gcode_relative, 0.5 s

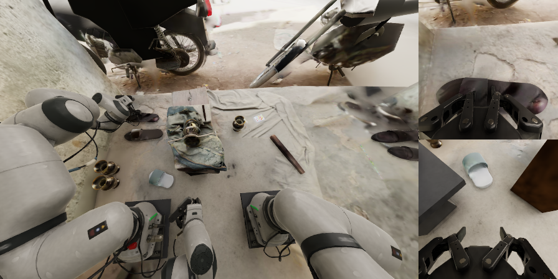R 30 100 87, 33 23 -91, 64 -77 4, 89. L 727 519 31, 38 -10 -92, -11 -99 7, 40. Camera 97 5 864, 40 -7 -91, -7 -100 5

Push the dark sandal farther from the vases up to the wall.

T2 G91 G1 X-3.3 Y-17.6 Z49.9 A-8.3 B3.7 C7.6 S40.2
